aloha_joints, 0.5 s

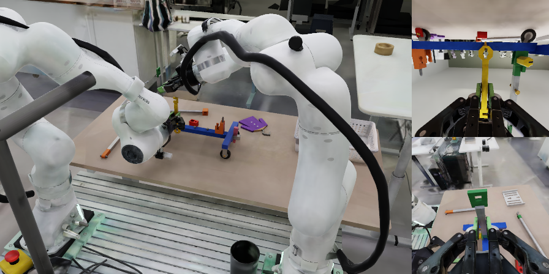R joints 72 10 -25 -113 87 143 -104, 418 188 220, 2 87 -49, 100 -2 1, 14. L joints -24 -21 -41 -163 104 123 31, 366 121 139, 99 -1 -17, 1 100 1, 12. Camera -731 -326 829, 80 24 -55, 29 -96 0
[-0.412, -0.367, -0.708, -2.844, 1.809, 2.150, 0.544, 0.14, 1.249, 0.183, -0.428, -1.973, 1.520, 2.499, -1.823, 0.17]

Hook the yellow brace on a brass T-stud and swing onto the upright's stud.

[-0.378, -0.298, -0.703, -2.823, 1.884, 2.123, 0.503, 0.00, 1.249, 0.183, -0.428, -1.973, 1.520, 2.499, -1.823, 0.00]
